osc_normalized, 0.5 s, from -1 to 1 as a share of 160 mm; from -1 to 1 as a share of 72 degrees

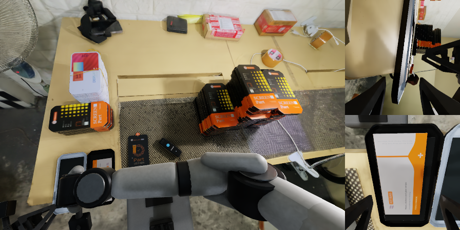R 247 222 50, 1 0 -100, -3 100 0, 81. L 184 353 8, 57 -80 -17, 11 -13 99, 42. Camera 264 40 583, 34 -17 -93, -12 -98 14

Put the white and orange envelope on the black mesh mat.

[0.003, 0.010, -0.022, -0.001, 0.002, 0.000, -0.77, 0.000, 0.000, 0.000, 0.000, 0.000, 0.000, 0.07]
